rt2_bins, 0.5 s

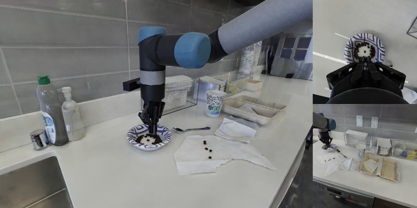R 590 221 60, -1 -1 -100, 39 -92 0, 7. Camera 225 489 322, 74 -57 -36, -61 -80 1

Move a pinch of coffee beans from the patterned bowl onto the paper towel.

0 127 127 131 128 128 128 254
